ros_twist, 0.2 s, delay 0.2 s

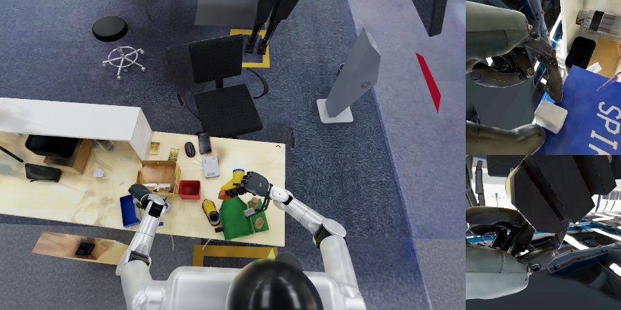R 440 -5 262, 44 68 -59, 1 65 76, 55, tips 23 86 132, 2 163 142, -23 94 76, -48 99 82, -69 120 74. L 418 502 123, -23 76 -61, -95 -31 -2, 32, tips 20 -64 80, 10 -140 139, -18 -101 65, -33 -120 76, -54 -128 64. Camera 46 55 1357, 45 -2 -89, -1 -100 2

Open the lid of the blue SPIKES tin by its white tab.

right_twist: {linear: {x: -0.042, y: 0.049, z: -0.011}, angular: {x: 0.60, y: 1.01, z: -0.39}}
right_gripper: {position: 0.005}
right_thumb: {thumb_x: 0.000, thumb_y: 0.000, thumb_z: 0.000}
right_index: {index_x: 0.000, index_y: 0.000, index_z: 0.000}
right_middle: {middle_x: 0.000, middle_y: 0.000, middle_z: 0.000}
right_ring: {ring_x: 0.000, ring_y: 0.000, ring_z: 0.000}
right_little: {little_x: 0.000, little_y: 0.000, little_z: 0.000}
left_twist: {linear: {x: 0.001, y: 0.001, z: 0.002}, angular: {x: 0.00, y: 0.00, z: 0.00}}
left_gripper: {position: 0.040}
left_thumb: {thumb_x: 0.000, thumb_y: 0.000, thumb_z: 0.000}
left_index: {index_x: 0.000, index_y: 0.000, index_z: 0.000}
left_middle: {middle_x: 0.000, middle_y: 0.000, middle_z: 0.000}
left_ring: {ring_x: 0.000, ring_y: 0.000, ring_z: 0.000}
left_little: {little_x: 0.000, little_y: 0.000, little_z: 0.000}
